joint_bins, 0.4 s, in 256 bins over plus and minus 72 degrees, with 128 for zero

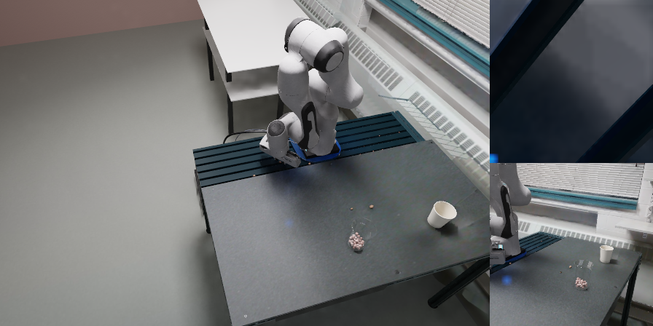R joints -55 22 -18 -173 -5 178 27, 31 -206 14, -20 22 -95, -76 -64 1, 30. Camera 973 -642 1151, -64 17 -75, 26 96 0

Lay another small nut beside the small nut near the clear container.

127 128 129 128 129 128 127 15
